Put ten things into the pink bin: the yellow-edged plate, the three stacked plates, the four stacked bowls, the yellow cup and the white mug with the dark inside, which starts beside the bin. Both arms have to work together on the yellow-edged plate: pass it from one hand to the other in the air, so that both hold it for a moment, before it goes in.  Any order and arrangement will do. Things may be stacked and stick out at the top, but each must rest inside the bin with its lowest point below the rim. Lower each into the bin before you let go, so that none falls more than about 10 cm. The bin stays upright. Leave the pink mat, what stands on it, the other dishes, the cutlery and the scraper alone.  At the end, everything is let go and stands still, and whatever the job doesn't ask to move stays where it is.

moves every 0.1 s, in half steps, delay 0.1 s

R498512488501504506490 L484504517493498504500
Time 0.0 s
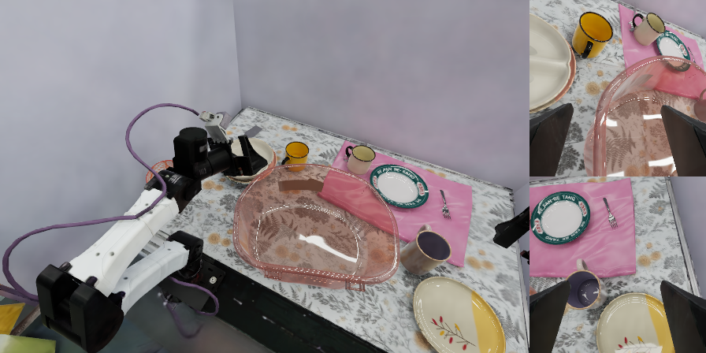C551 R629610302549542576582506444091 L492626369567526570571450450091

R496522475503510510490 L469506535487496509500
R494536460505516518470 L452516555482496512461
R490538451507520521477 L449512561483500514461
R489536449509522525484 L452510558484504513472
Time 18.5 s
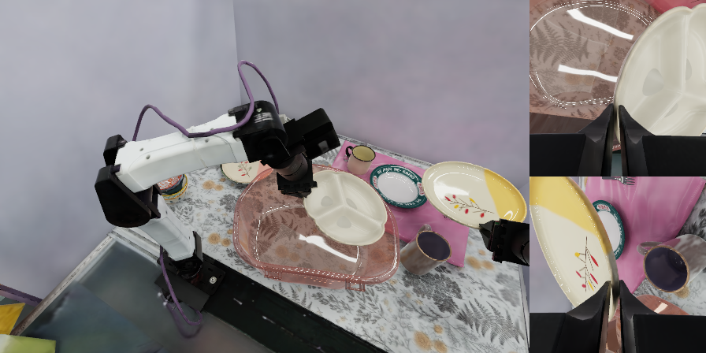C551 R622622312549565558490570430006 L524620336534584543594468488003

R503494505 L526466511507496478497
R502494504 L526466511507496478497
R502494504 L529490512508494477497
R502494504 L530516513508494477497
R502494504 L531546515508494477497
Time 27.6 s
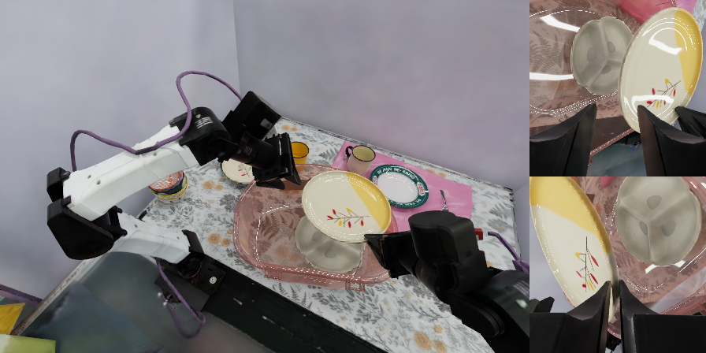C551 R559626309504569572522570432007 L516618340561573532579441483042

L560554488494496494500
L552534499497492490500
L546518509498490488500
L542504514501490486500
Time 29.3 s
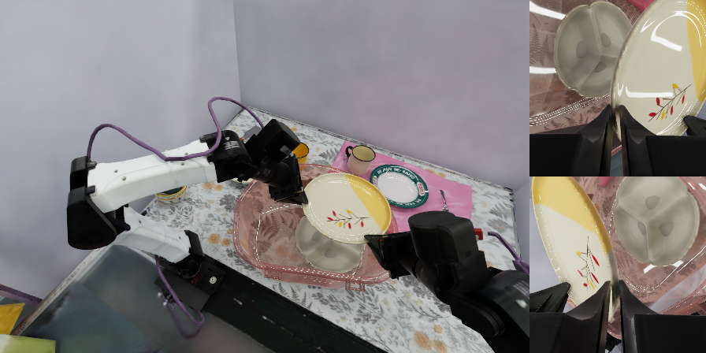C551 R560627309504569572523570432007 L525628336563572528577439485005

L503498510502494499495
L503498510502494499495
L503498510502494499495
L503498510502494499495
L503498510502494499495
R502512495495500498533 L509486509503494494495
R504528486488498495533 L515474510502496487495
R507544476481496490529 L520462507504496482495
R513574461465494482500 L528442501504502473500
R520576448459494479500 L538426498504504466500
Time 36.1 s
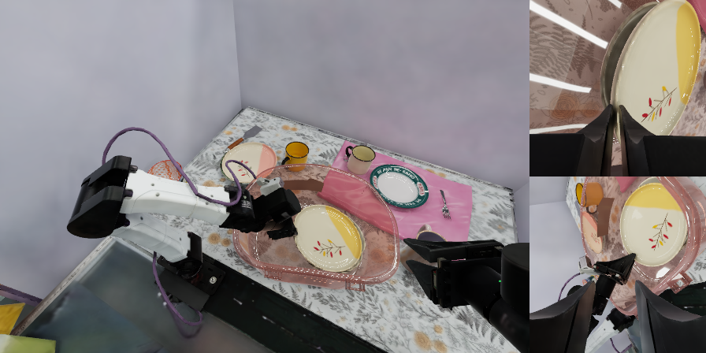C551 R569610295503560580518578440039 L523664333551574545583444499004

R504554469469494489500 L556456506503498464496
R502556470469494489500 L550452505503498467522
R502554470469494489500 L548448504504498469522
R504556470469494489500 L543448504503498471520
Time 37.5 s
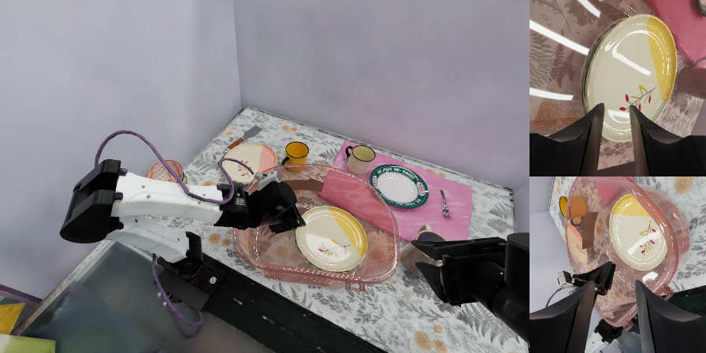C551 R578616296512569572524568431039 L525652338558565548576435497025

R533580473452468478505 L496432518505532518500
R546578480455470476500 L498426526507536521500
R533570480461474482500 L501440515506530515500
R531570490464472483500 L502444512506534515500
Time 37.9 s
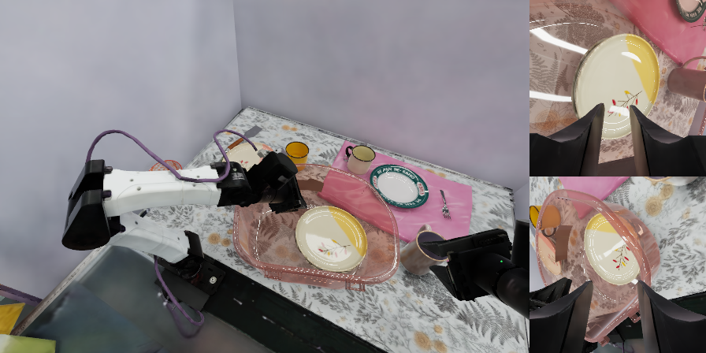C551 R586620298517574565535557426043 L526641345558567547579439489025

R538572498465472480500 L500450513505536518500
R556580506464474479500 L504434528508536519500
R542578498465476485500 L504440520507532512500
R540580499466474484500 L502446517507534512500
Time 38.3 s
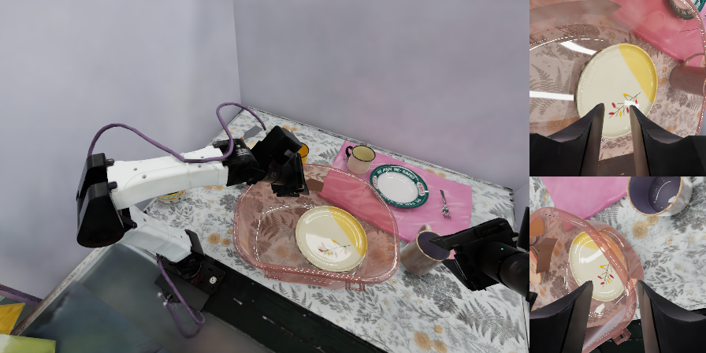C551 R596624303522575562546548425043 L527633351558569543581445479025

R541578501467474481500 L501454518506538515500
R549576503468476479500 L503452530507538517500
R558582507463476474500 L507452539509540516500
R565588506462476471500 L507460539509544518500
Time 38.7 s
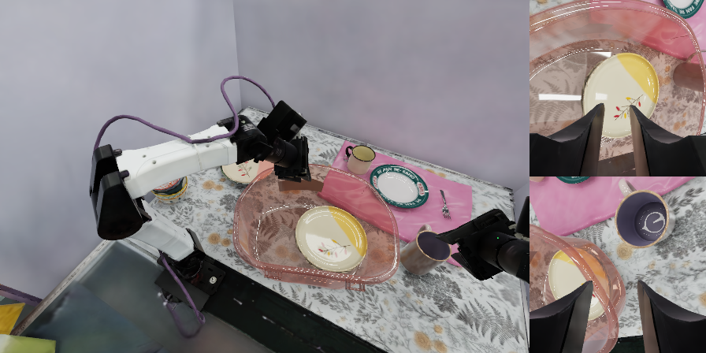C551 R604629308527575560556539427043 L528627358557572540582453468025

R559584500462480472500 L505468531509544516500
R563584498462480471500 L507482535509546518509
R565584499463480470500 L506492537509548518509
R562580496462482472500 L507492535509544516507
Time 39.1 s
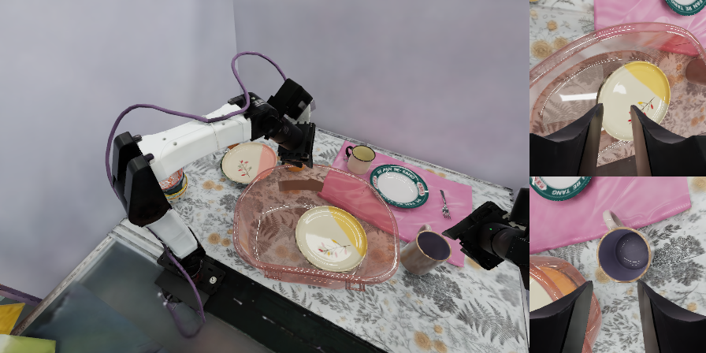C551 R616635314536573557568521430043 L530626368554577534580464452034

R550578491465486478500 L511502546509546516505
R538572486467486481500 L512506552509550518505
R523564479469490489500 L509502538507544512500
R509560470470492496500 L510506544508546514506
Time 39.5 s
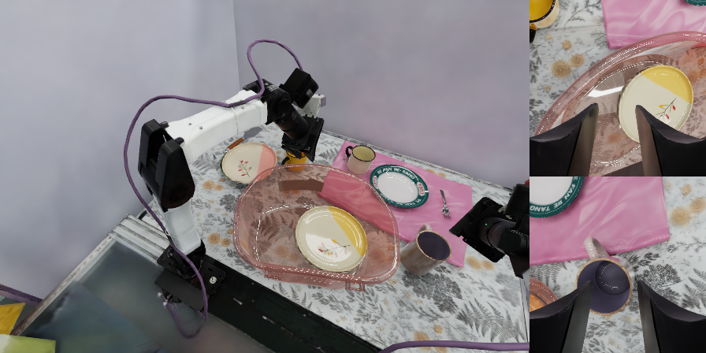C551 R623638317543571557572511432043 L532629377552580530576473440039

R498558467471496502500 L509508543509550516505
R492556464472496506500 L512496535508542511500
R488558461472498508500 L510506544509544513500
R485560460471498509500 L506514545507546517500
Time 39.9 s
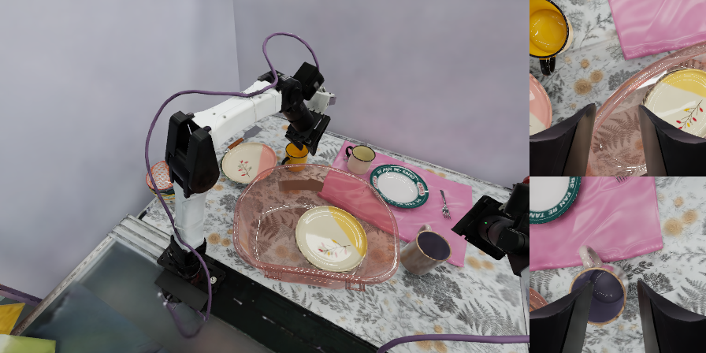C551 R624637318544569557573509432043 L534632385548584525567483428043

R485560460472498511500 L506502537506540511500
R485560460472498511500 L507516542506542511500
R485560460472496511500 L500528538504544516500
R485560460472496511500 L504512528503538510500
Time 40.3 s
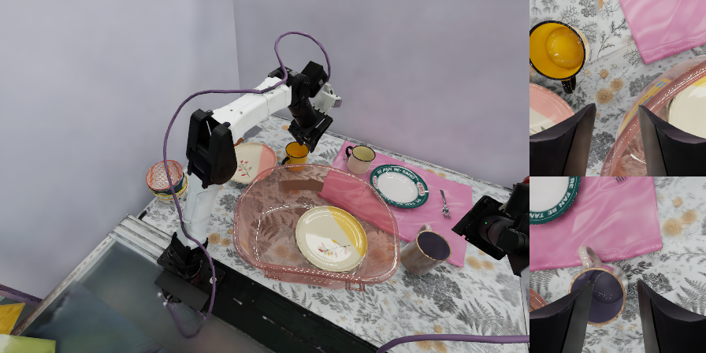C551 R625637318545569557573509432043 L536637394544587522556492418043

R485560460472496511500 L505526531503536510500
R484560461472498511500 L497536524499534512500
R484560461472498511500 L501524522499530507500
R483558464473498510500 L501528522501528506500
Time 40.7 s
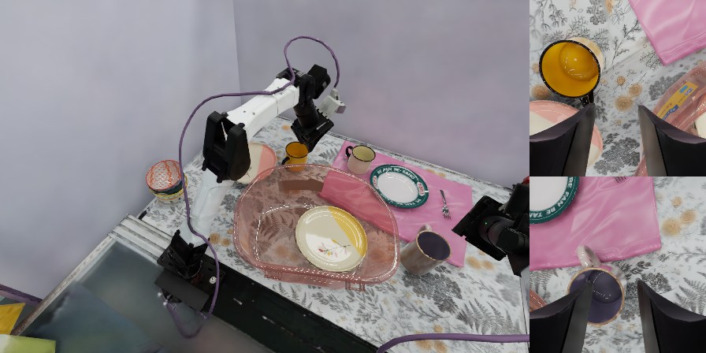C551 R625638318545570556573508432043 L538643401540589519545499411043

R485554463473498510500 L496530514498524505500
R485552463476498511500 L496524509497522504500
R484550466476498511500 L499518512499520503500
R484550466476498511500 L501514511498516501500
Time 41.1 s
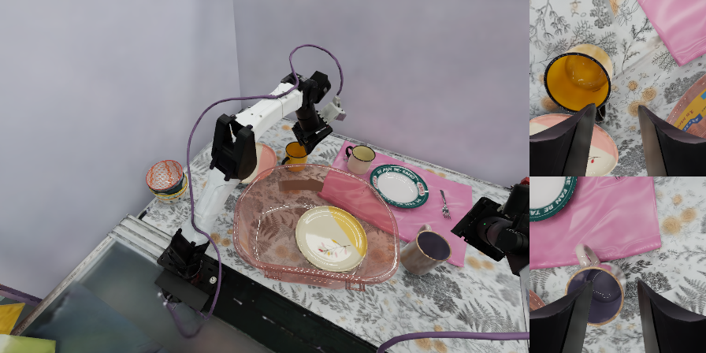C551 R625639317544570555573507432043 L538650404537591516538501408043

R484548466476498511500 L498504505499514498500
R484548466476498511500 L497500504499512498500
R484548466476498511500 L496498505499510498500
R484548466476498511500 L496504505497510499500
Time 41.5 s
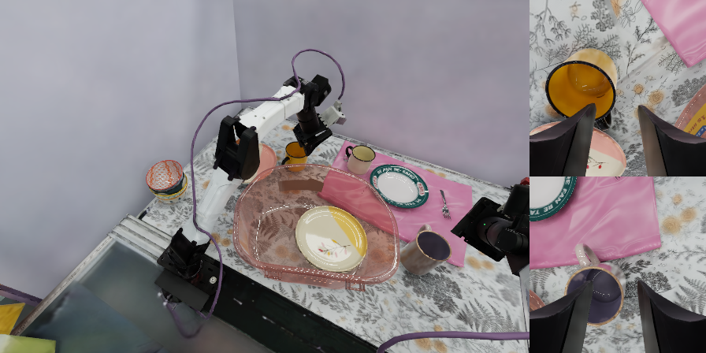C551 R625639317544570555573507432043 L538652405536592516534502406043

R484548466476498511500 L497508506497510499500
R484546466478498510500 L498506505496508497500
R486536469481498508500 L497498504498508496500
R490522478487498505500 L498490501499506494500
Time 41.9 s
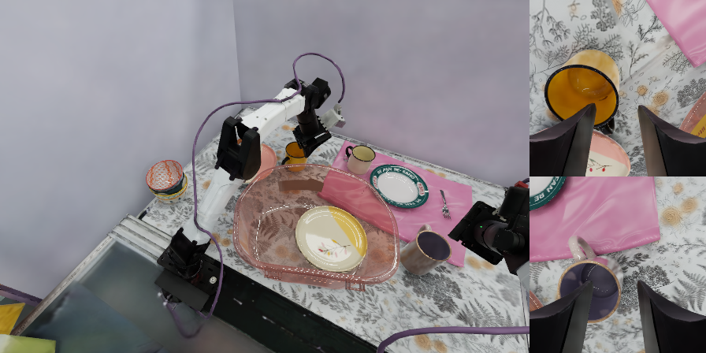C551 R624643315542575551573505432043 L538655406535593514533502406043

R492510486493500504500 L498486501499506494500
R493508488493500504500 L500486500499506494500
R494508489495500503500 L499486498497506495500
R494508489495500503500 L497486499497506495500
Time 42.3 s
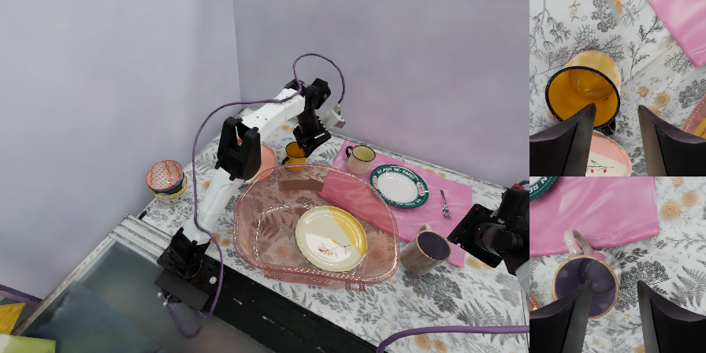C551 R623644314542576550574504432043 L538655406535592515532503405043

R494508489495500503500 L499486498497504495500
R494508489495500503500 L499486498497504495500
R494508489495500503500 L499486498497504495500
R494508489495500503500 L499486498497504495500
R494508489495500503500 L499486498497504495500
R495506491 L499486498497504495500
R496506493 L500490496495504496500
R497504495 L501496493495504496500
L503500489496504497500
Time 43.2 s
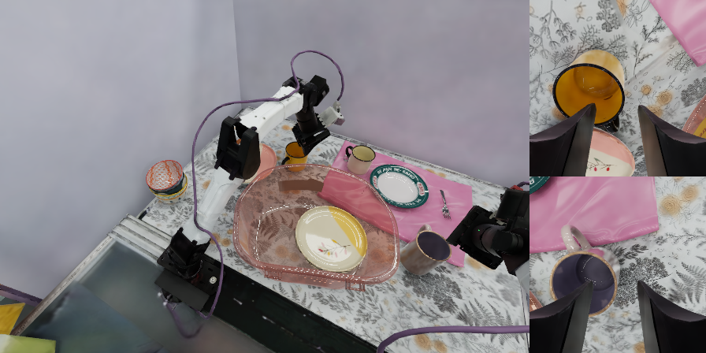C551 R623644313541577549574503432043 L537653407536592515532503405043

L503504489495504498500
L503504489
L503504489
L503504489
L504504491
L504504491
L504504491
L504504491
L504502491
L504504491
L503522489496504497500
L505538488496504497500
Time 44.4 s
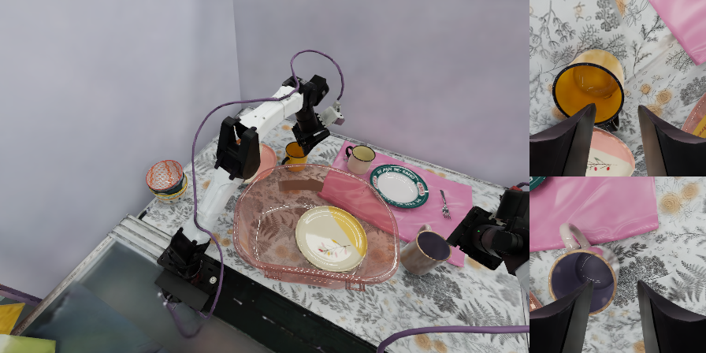C551 R623645313541578548574503432043 L537654407536592515531503405043

L504566486494504497500
L509560488500504491500
L519530497506504486500
L522502502508504482500
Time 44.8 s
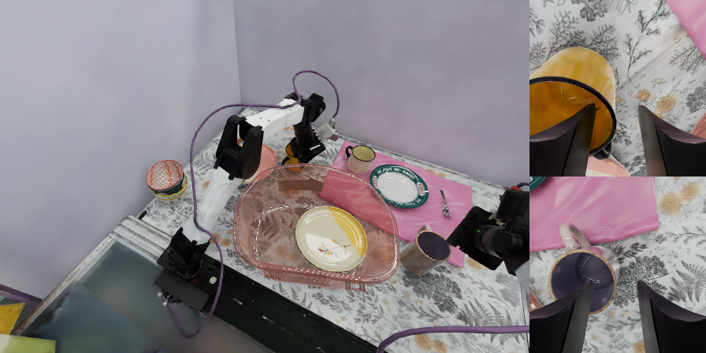C551 R623645313541578548574503432043 L534672403530595506531497405043

L528470510512504480500
L524460507511504483500
L516458500509504486500
L512460496507504487500
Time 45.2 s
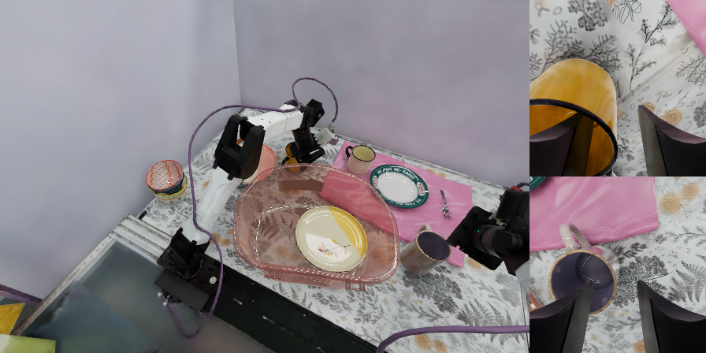C551 R623645313541578548574503432043 L536673405534594510531499405043

L508462494505504488460
L508462494503502489460
L508462494504502491468
L508462494504502491493
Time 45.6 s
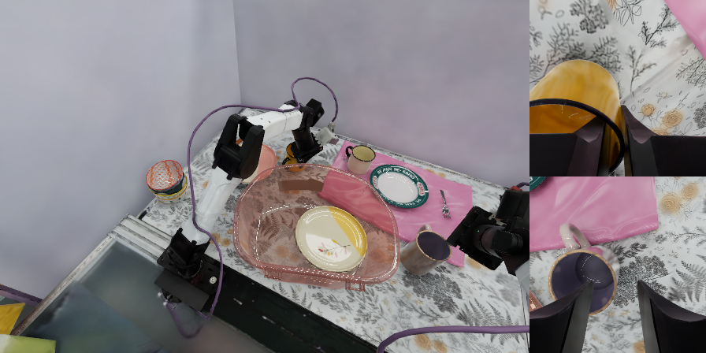C551 R623645313541578548574503432044 L536673405535593510530499405008

L508462494504502491492
L508462494504502491492
L510448497506502490492
L511432499508502489492
L511398499512504484492
L511364499517504482492
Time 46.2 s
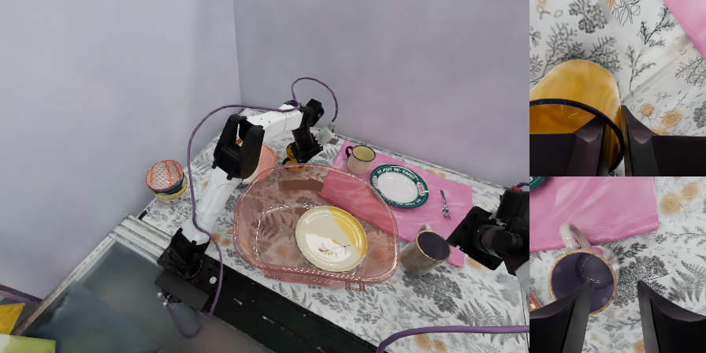C551 R623645313541578548574503432044 L536673404534594509530498405008

L508330494526506477492
L511342499526506477492
L506336490530508475492
L497346477528508476492
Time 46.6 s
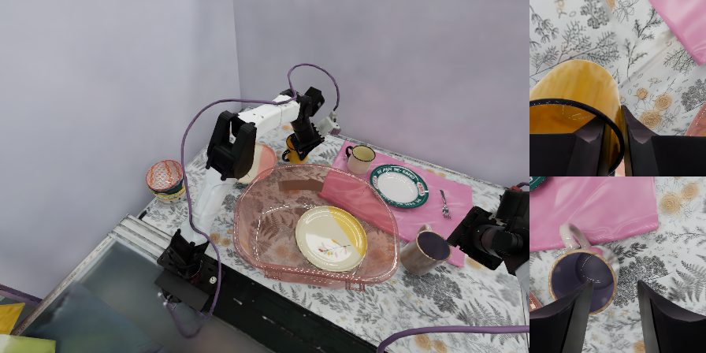C551 R623645313541578548574503432044 L536656404541590516529504404008

L489352463526510477492
L484348454526512477492
L489342454530512475492
L489350445526512477492
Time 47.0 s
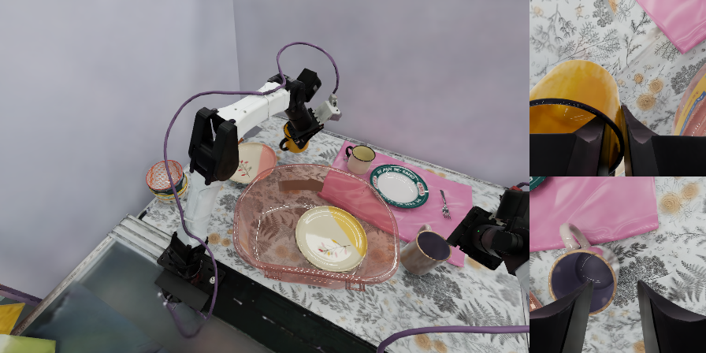C551 R623645313541578548574503432044 L532638400548584523528510405008

L486366437524512481492
L486392423516514487492
L483410414511514492492
L482434407506512494492
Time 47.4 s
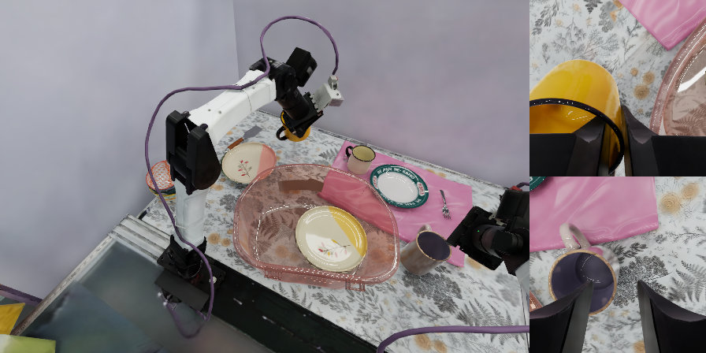C551 R623645313541578548574503432044 L529622390554579527525516404008

L478448405502510499492
L482460424502506499492
L483470425500504500492
L482482424496500502492
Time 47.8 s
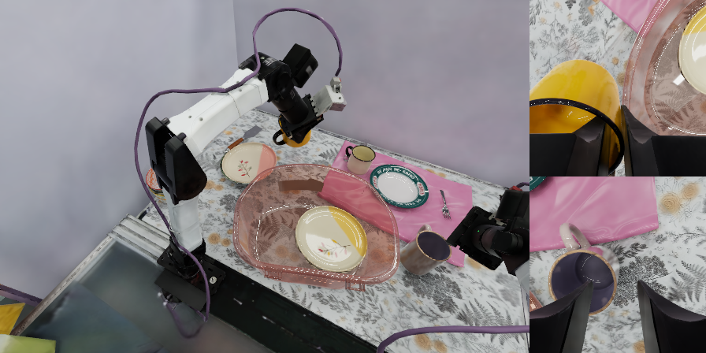C551 R623645313541578548574503432044 L526617376554581522518514403008

L481488422496500505492
L479492418494498506492
L480496416492498506492
L477504410490498507492
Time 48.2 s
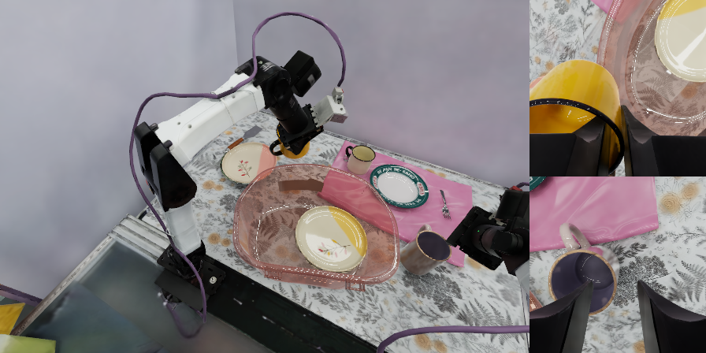C551 R623645313541578548574503432044 L523618365551585517516510402008

L482500437494496506492
L482502441494496506492
L485500447496494505492
L484504445494494506492
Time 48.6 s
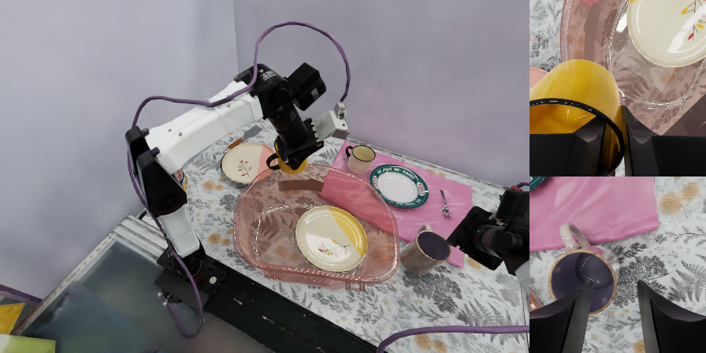C551 R623645313541578548574503432044 L521620355546588511514505401008

L485502447496496505492
L487500455496496502492
L488498470498496501492
L489498476498494501492
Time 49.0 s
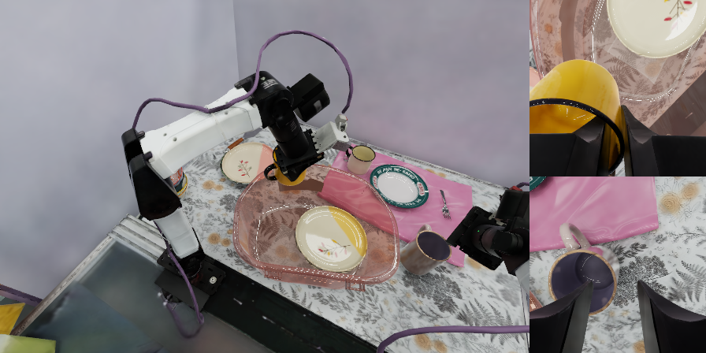C551 R623645313541578548574503432044 L519621346543590507513501401008

L491496480
L493498479500496500492
L492498477
L492496477500498500492
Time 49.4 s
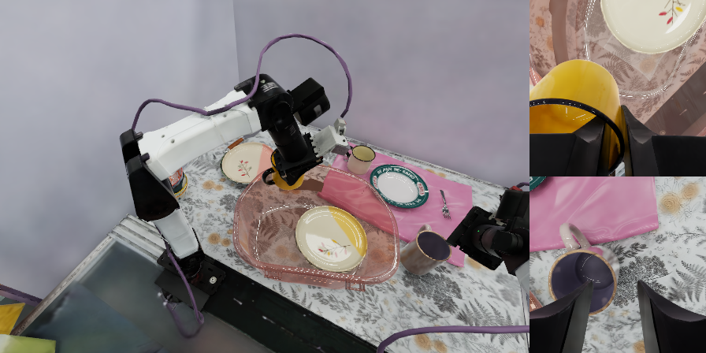C551 R623645313541578548574503432044 L518622344542591506514500401008

L493496479
L495496487
L496496493
L495494496
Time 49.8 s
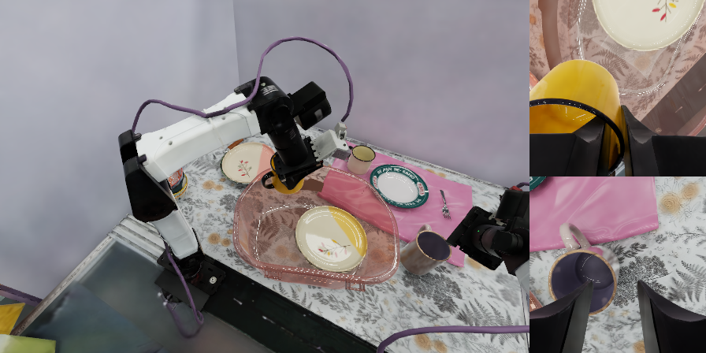C551 R623645313541578548574503432044 L518622342541591505514499401008

L496494497
L496494497
L496494497
L496492497
L496492497
L499492498
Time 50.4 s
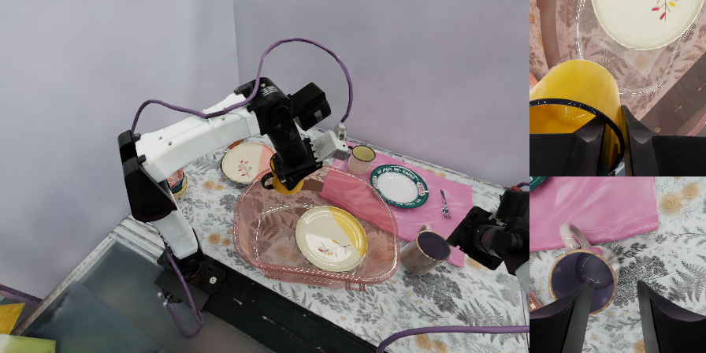C551 R623645313541578548574503432044 L518622342541591505515499401008

L500494500
hold
hold
hold
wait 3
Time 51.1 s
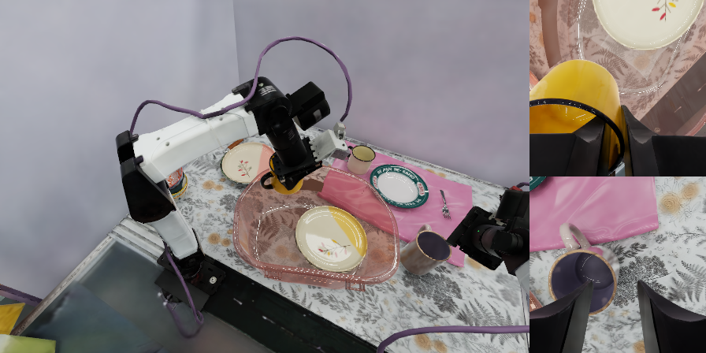C551 R623645313541578548574503432044 L518622342541591506515499401008

hold
hold
hold
hold
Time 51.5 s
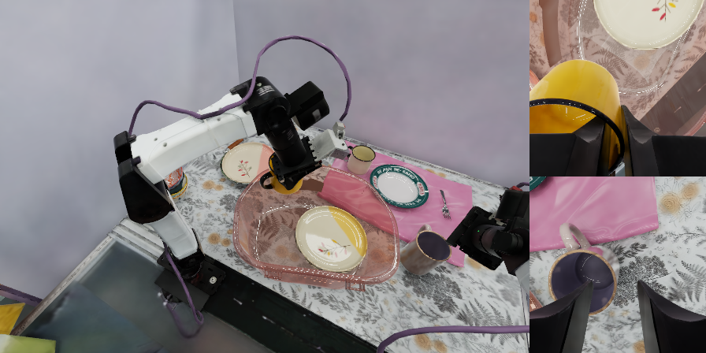C551 R623645313541578548574503432044 L517621341542591506515500401008

L504500500
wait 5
L497530504499502503492
L495562503496504505492
L493560504496504505492
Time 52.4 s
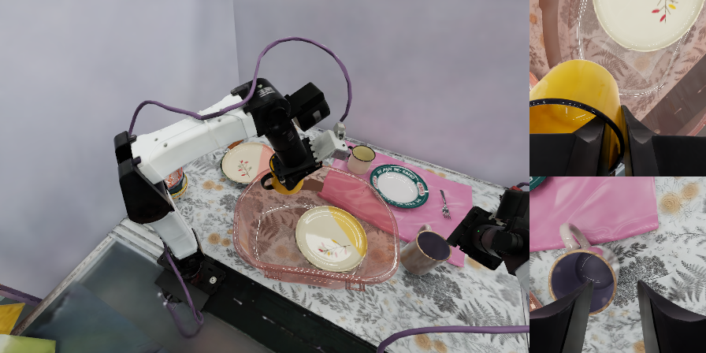C551 R623645313541578548574503432044 L517625341540591506515499401008

L496564505497506504492
L503560510499508498492
L501574511499510498492
L500564509497508499492
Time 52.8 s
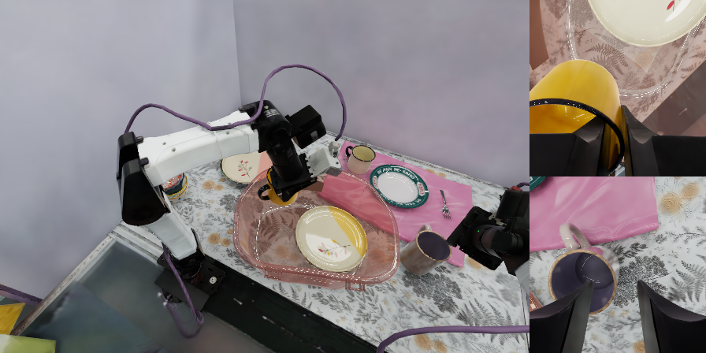C551 R623645313541578548574503432044 L515637341536593503514498401008

L504564507498510496492
L508566507497510495492
L506578503496510497492
L504564503496510497492
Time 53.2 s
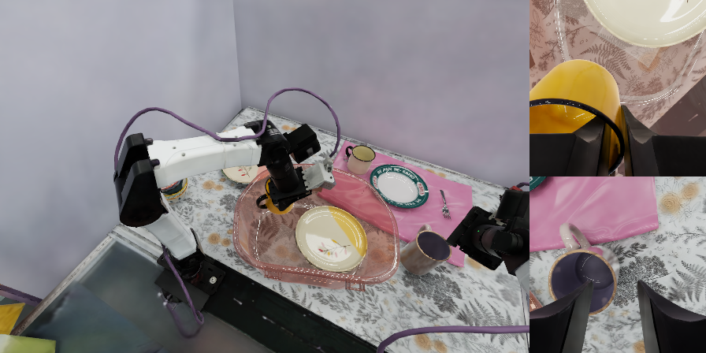C551 R623645313541578548574503432044 L514649341534594501512497401008

L506566503496510497492
L509572504496510497492
L506588503496510500492
L504572503494508501492
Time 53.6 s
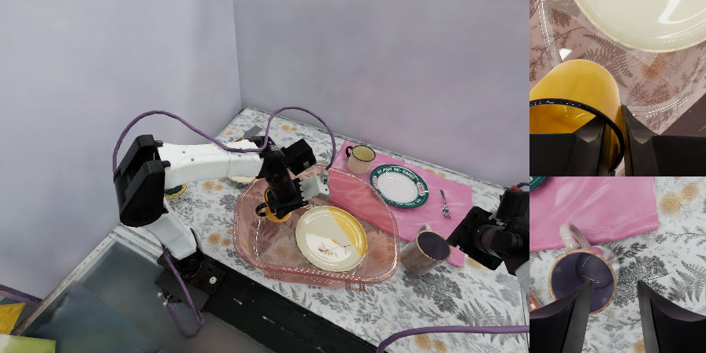C551 R623645313541578548574503432044 L513659341534594500509497400008

L504574503493508504492
L505576502494506501492
L502570499494506501492
L498560496493504504492
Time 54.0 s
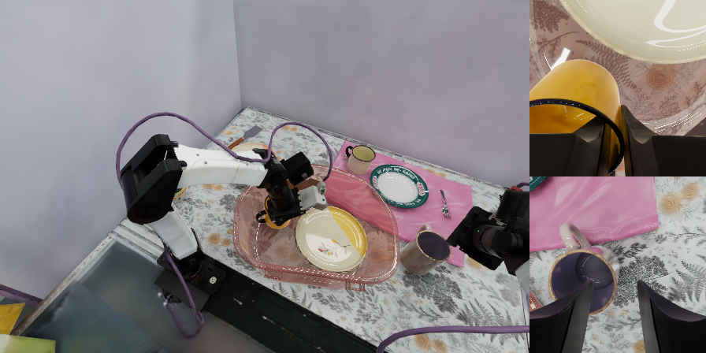C551 R623645313541578548574503432044 L513670341532595499508496400008

L501534497494504501514
L503522501496504500514
L496520497493504504513
L489522492492504506500
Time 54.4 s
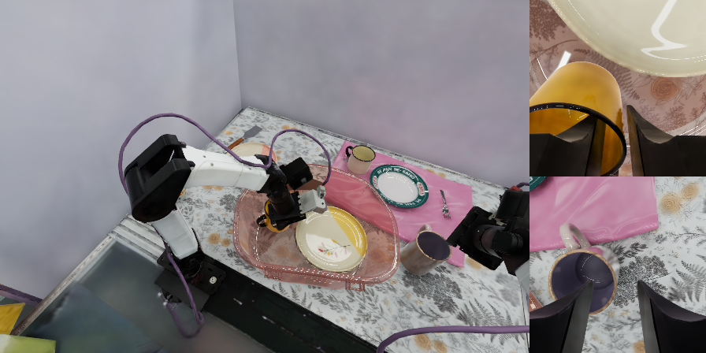C551 R623645313541578548574503432044 L515672342535594500508497400021

L484522491490504510500
L483524489490504510500
L481524490490504510500
L481506490490504510500
L481488490490504510500
L480452493488504511500
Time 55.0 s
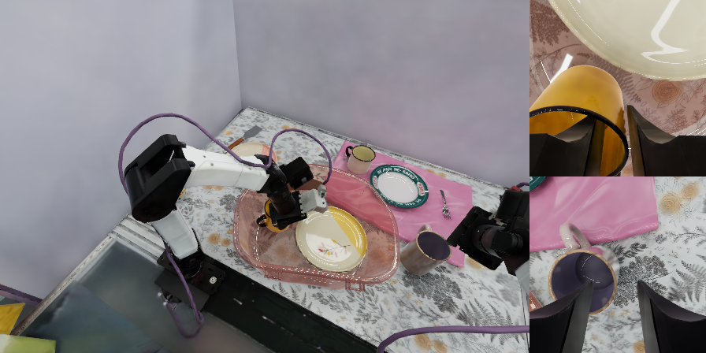C551 R623645313541578548574503432044 L515672342535594500507497400021

L484416495490502510500
L486384508494494510500
L479374511496488514500
L471374527501474520500
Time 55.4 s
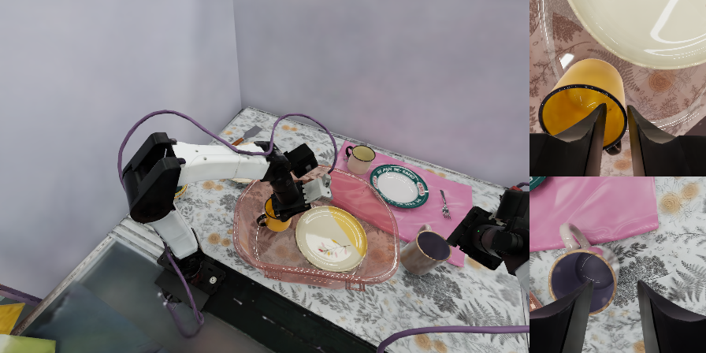C551 R623645313541578548574503432044 L518656344537593501508498400021

L464380540506460524500
L459404550507452530500
L458432557507446535500
L456472567506444537500
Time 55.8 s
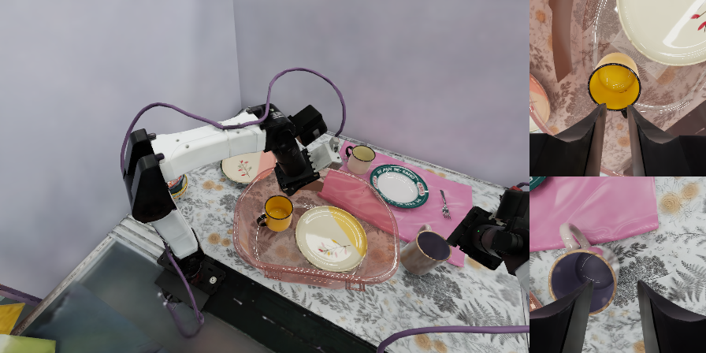C551 R623645313541578548574503432044 L519634352536592516526507404021

L459494572508442536500
L461508580509442534500
L467512586513442529500
L471512590514444526505
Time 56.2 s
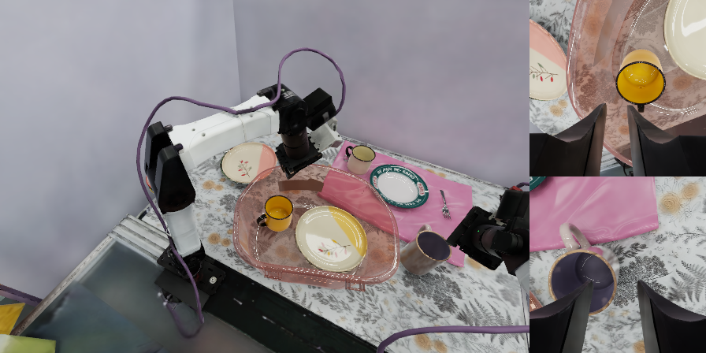C551 R623645313541578548574503432044 L518632364521593530548517414021

L473514589516444525505
L476512590518444525505
L476514590518444525500
L473522589518444525500
